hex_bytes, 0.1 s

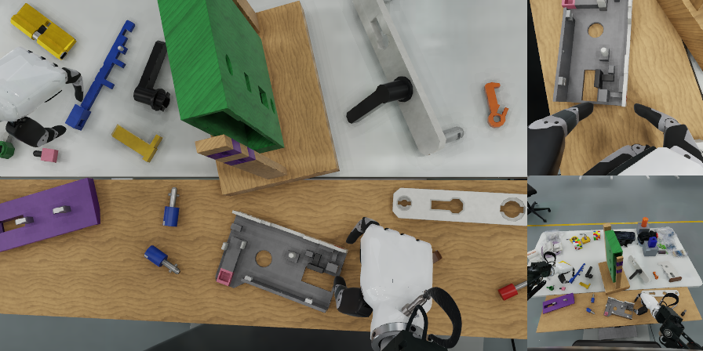R -72 818 -34, -52 85 4, 26 12 96, 42, tips -3 104 205, -4 166 212, -13 120 143, -34 125 144, -52 130 146. L -445 821 162, 11 98 -15, 49 8 87, 41, tips 10 104 207, 12 165 213, 20 119 144, 41 125 145, 59 131 146. Camera 859, -21 97 8, 98 21 0

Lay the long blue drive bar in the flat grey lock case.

8008008008008008009CB8008008008008008008008008008008008008008008007FA8028237FF8078039F1800800800800800800800800800800800800800800800
